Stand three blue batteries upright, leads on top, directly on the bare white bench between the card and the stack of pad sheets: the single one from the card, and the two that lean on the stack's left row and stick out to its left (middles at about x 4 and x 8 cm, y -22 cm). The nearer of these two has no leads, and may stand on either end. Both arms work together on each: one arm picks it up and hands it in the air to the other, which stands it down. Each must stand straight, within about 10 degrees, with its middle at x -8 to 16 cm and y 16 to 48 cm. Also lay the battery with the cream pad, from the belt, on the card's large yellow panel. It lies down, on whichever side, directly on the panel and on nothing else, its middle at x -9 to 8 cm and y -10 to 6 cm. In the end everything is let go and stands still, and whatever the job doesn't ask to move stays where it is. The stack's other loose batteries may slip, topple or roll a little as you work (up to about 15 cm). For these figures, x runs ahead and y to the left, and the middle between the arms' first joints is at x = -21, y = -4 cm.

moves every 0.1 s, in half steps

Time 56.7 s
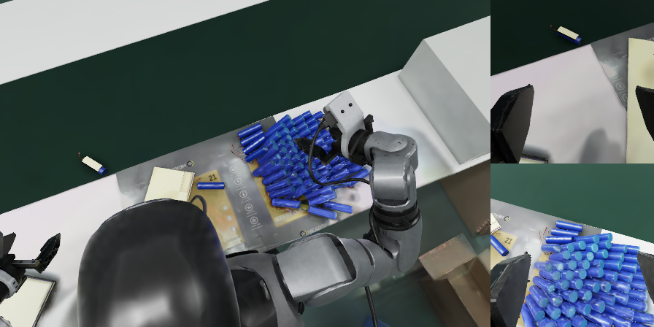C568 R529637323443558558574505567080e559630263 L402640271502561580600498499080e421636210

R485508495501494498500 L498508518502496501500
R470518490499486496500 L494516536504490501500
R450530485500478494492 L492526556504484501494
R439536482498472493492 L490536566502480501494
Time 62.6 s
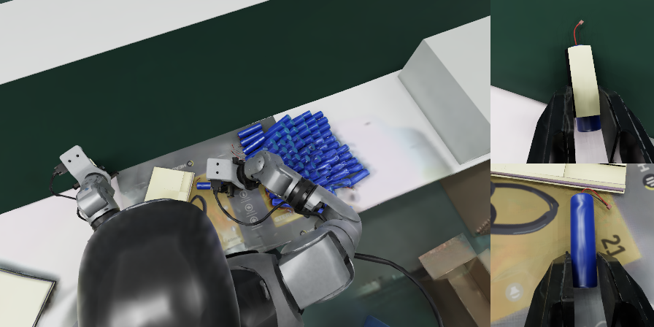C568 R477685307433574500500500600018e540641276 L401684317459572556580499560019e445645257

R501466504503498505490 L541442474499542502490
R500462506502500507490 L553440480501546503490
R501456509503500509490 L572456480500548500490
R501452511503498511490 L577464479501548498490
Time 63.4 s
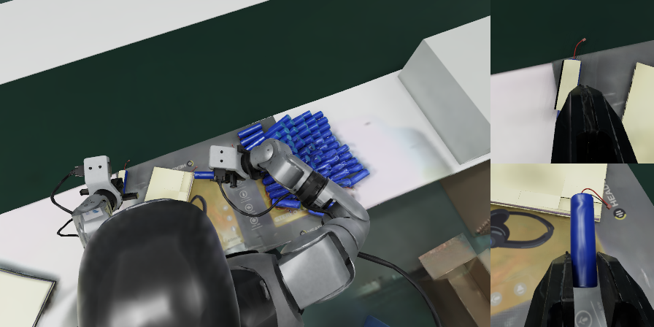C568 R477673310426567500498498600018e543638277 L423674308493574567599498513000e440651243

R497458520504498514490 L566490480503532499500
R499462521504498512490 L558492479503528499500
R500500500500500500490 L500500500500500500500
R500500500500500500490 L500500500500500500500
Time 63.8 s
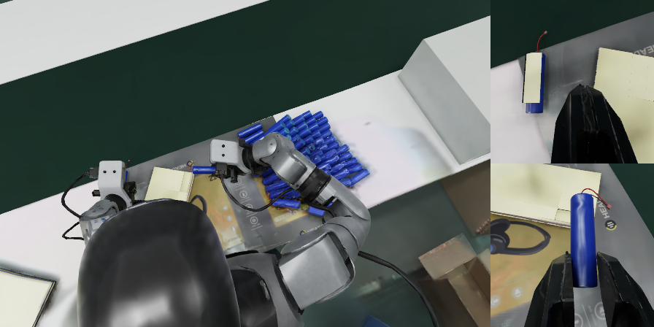C568 R476670311423564500497497600018e544638278 L431674306502574567600497500000e439651240

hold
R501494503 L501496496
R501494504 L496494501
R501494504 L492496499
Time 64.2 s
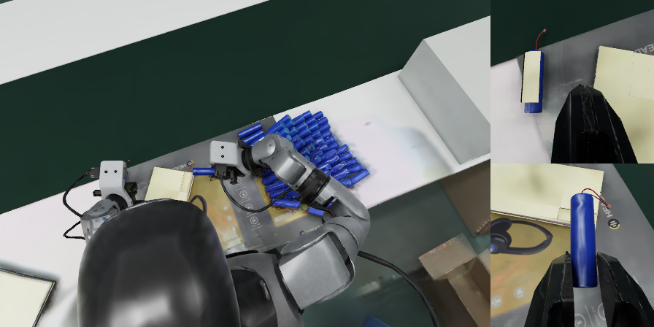C568 R476670311423564499497497600018e543638278 L431674306502574567600497499000e439651240

R503494505 L492496499
R501494504 L478500497504498501540
R501496504 L465504492506496502540
L444514490509496503536
L432522488511498504516
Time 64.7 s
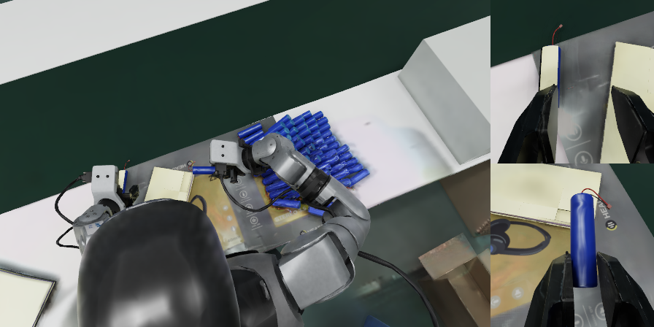C568 R476669311423564500497497600018e544638278 L425676304500572569600499501043e438652237

L446514492509498503500
L464520507508498503500
L475532517
L481540519502498501496
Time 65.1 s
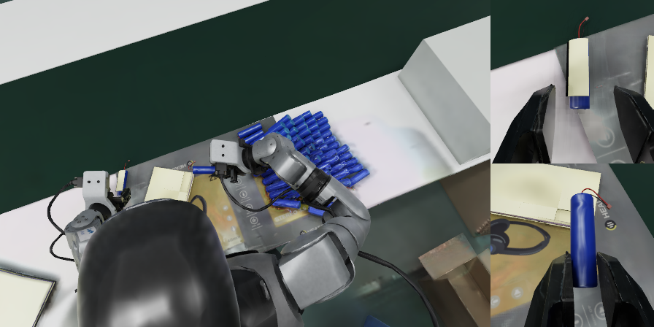C568 R477669311423564500497497600018e544638278 L419681305499570571600500501045e437652234

L489534521
L494520517
L496514513
L496506507503500499460
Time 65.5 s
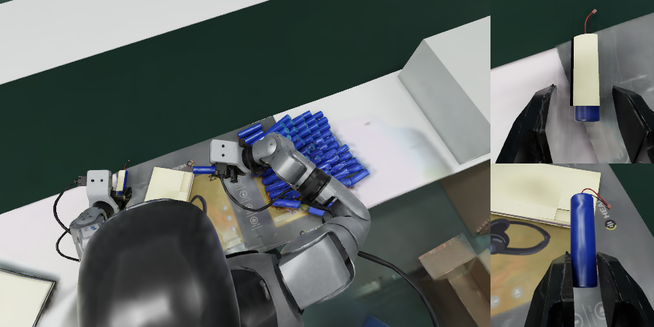C568 R477669311423564500497497600018e544638278 L418686307499570571600500501036e438652236

L498500506504500499460
L497496503503500499472
L497498501502498501483
L497498501502498501483
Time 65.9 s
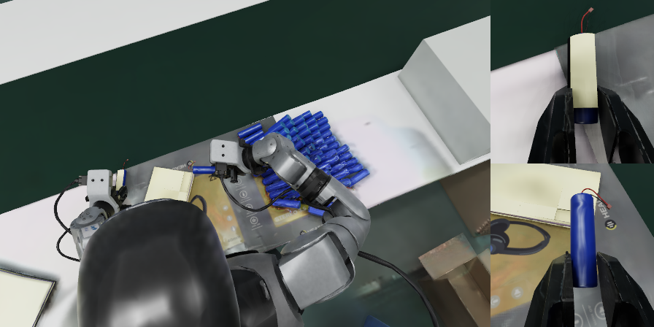C568 R477669311423564500497497600018e544638278 L418686308500570572600500501018e438652236

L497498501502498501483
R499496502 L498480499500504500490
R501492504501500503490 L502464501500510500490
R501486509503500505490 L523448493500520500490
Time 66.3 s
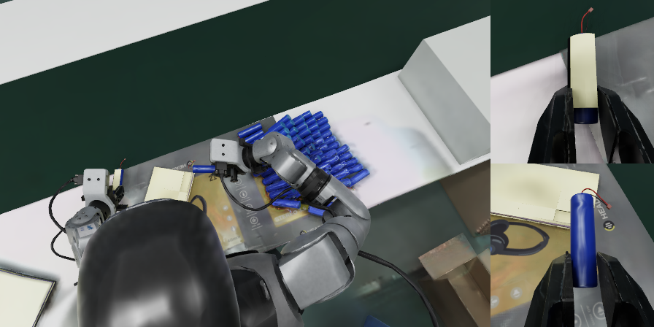C568 R477669312423563500497496600018e544638278 L418682307501570571600501498018e436651236

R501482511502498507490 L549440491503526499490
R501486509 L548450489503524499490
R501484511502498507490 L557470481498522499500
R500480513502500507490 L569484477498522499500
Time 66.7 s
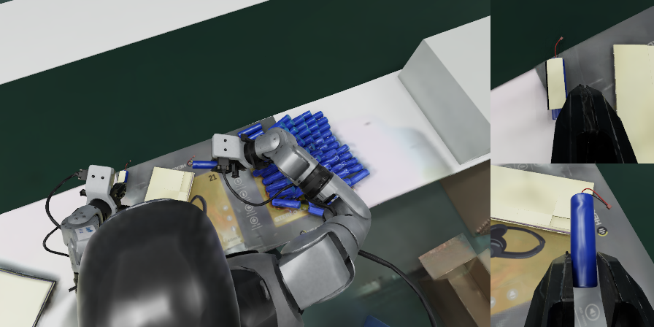C568 R477666314420561500497495600018e544637279 L427674305512569571599501483000e433650234

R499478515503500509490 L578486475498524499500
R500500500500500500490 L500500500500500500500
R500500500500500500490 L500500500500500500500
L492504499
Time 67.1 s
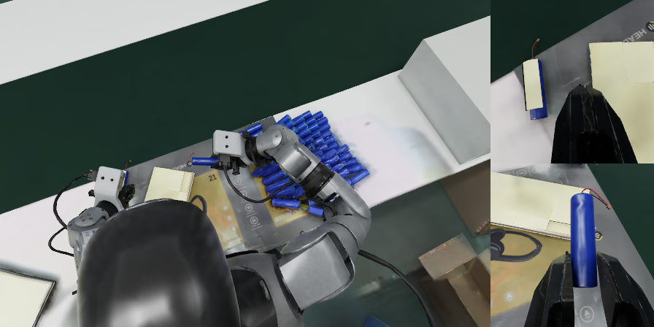C568 R477664315419559501497494600018e544637279 L431673304516569571598500478000e434650233

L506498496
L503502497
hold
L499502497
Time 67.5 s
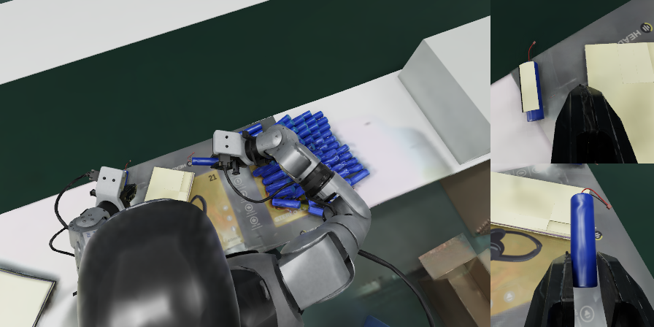C568 R477664315419559501497494600018e544637279 L432673304516569571597500477000e434650233

L499502497
L484508497498494499540
L472512497498488499540
L446522499498478499535
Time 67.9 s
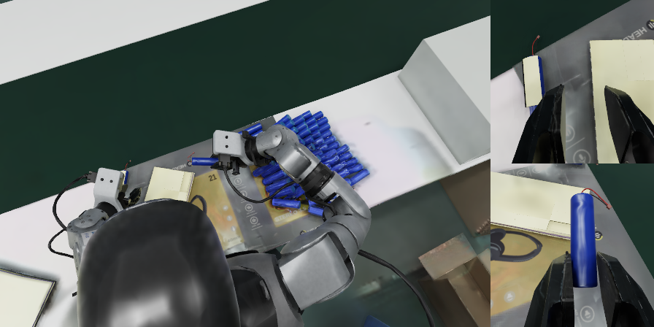C568 R477664314419559501497494600018e544637279 L430674304514569571598499481036e434651232

L433528499498474499515
L437526498498476499500
L458530507498484499500
L473532512500490500500
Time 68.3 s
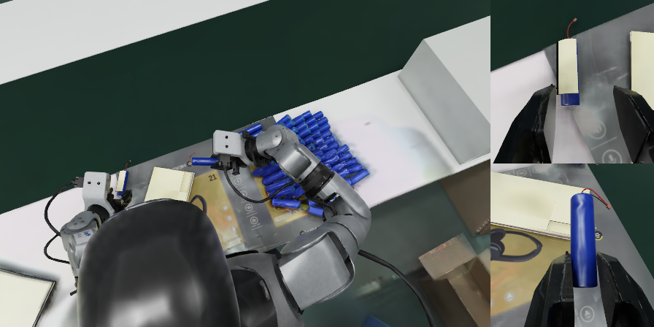C568 R477664314419559501497494600018e544637279 L421680304506570571600498493045e435651233

L480530516499492502500
L485518514
L491514514501496503495
L494514513501498503495
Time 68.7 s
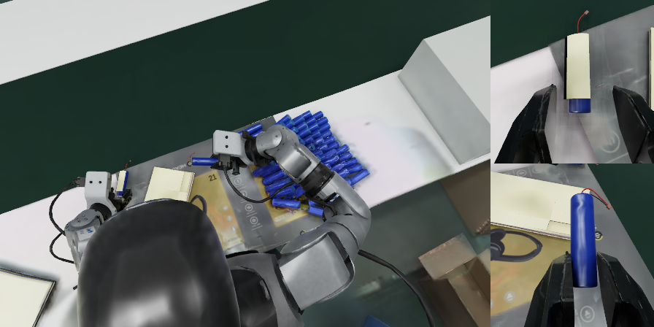C568 R477664314419559501497494600018e544637279 L420684306504571571600498496043e436651234

L494512513
L494510513
L496510511
L496510511
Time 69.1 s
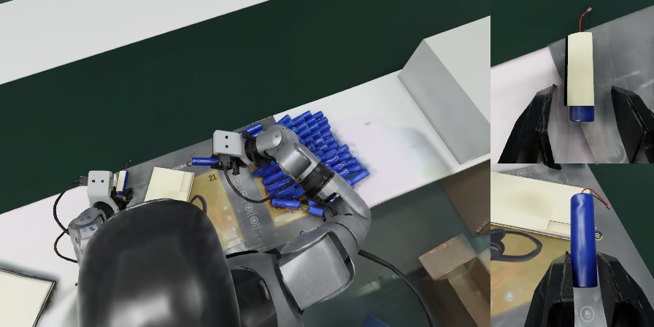C568 R477664314419559501497494600018e544637279 L420686307504570571600498496041e437651235

L496510511
L497504509
L497504503
L498504499
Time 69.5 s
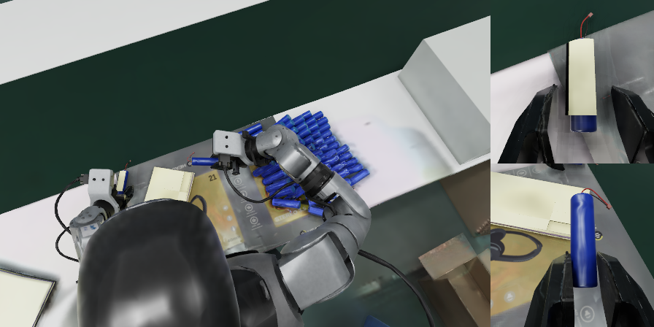C568 R477664314419559501497494600018e544637279 L419686308504569572600499496041e437651236

L498504499
L498504499
L498504499
L498504499
L498504499
L499504497
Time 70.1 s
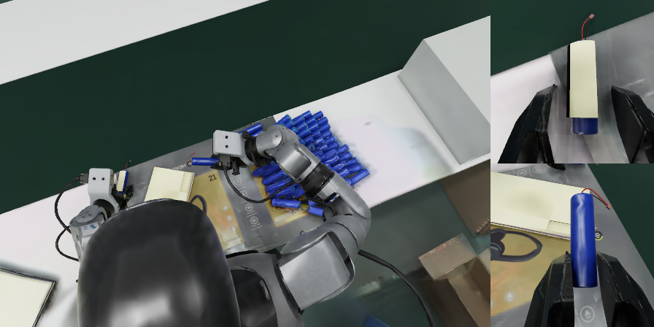C568 R477664314419559501497494600018e544637279 L419686309504570572600499496041e437651237

L499504497
L499504497
L499504497
L501504498
L501504496498500499460
L499504496498500499460
